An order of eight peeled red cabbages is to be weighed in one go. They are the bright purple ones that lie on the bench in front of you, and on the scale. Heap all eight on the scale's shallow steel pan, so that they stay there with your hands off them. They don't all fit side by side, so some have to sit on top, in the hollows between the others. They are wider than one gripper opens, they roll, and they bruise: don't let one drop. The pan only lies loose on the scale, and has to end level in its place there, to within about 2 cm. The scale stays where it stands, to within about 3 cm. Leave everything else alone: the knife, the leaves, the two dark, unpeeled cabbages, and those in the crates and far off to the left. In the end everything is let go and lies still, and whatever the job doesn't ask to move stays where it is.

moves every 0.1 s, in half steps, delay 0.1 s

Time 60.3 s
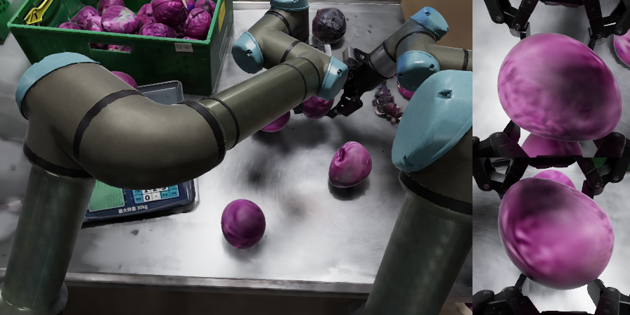C556 R553689421446584504510501599070 L532686421516599500500500400081

R464472502 L480478496500500498500
R466474502502498502500 L482480496
R466474502 L482478496
R466474502 L482480496500500498500
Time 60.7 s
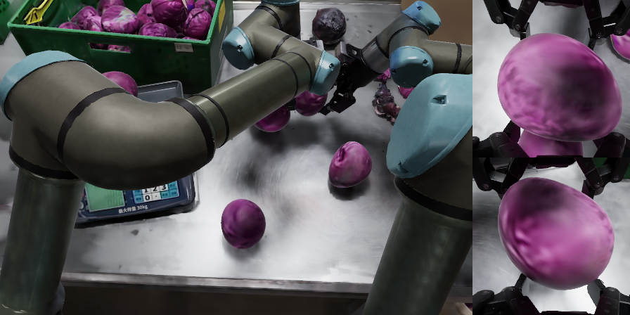C556 R548686421446584504509501600070 L527683421516599500500500400081

R464472502502496500500 L480478496
R464472502 L480478496
R464472502 L480478498500498498500
R464474502 L480480496
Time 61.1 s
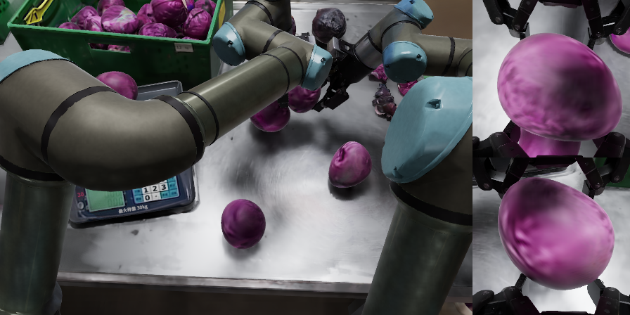C556 R543683422446584503508501600070 L522680421516599500501500400081

R464474502 L480480496
R466474502 L480480496
R466474502502498502500 L480482496
R464476502 L478484496500500498500
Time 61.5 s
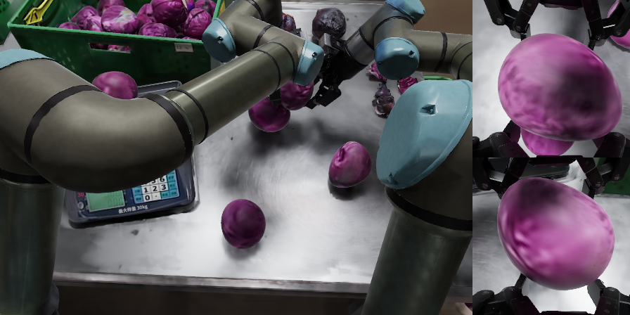C556 R538680422446584503507501600070 L517677421517599501502500400081

R462476502502496502500 L476486495
R462476502 L478486498500498498500
R461476504 L478484498
R462478502502498500500 L478484496
